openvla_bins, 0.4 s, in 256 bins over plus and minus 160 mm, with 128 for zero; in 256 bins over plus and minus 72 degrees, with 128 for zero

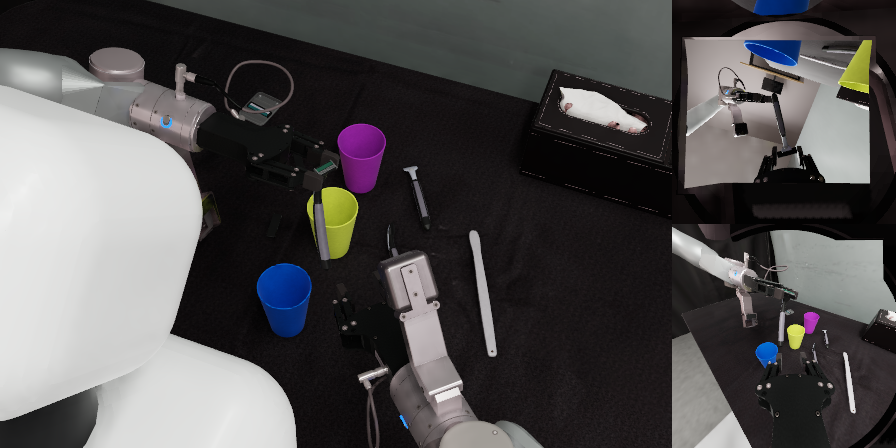R 28 69 924, -34 -55 76, 94 -27 23, 33. L -18 -58 930, 91 35 -22, 38 -49 79, 39. Camera 938, 0 -60 -80

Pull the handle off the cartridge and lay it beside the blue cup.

120 114 126 128 128 128 118 129 126 130 116 129 122 0
